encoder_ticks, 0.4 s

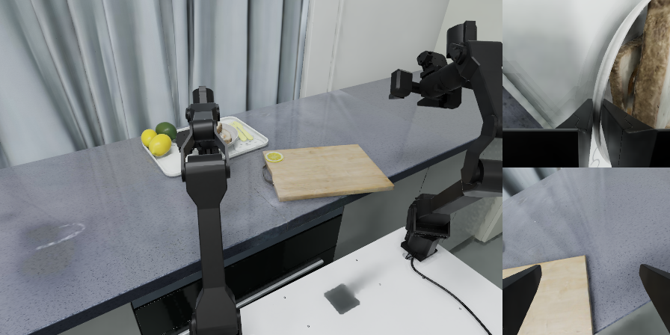R joints -39 55 77 -66 -20 1, 221 -390 219, 74 -17 -65, -41 -88 -24, 85. L joints -21 124 109 -35 1 -91, 530 67 36, 58 -25 -77, 72 -28 63, 5. Camera -288 383 545, 72 -41 -55, -49 -87 0
1601,2675,2929,1295,1822,2055,85,1804,3460,3283,1646,2063,1017,5

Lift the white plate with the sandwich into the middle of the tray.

1601,2675,2929,1295,1822,2055,85,1803,3459,3247,1685,2062,1016,0
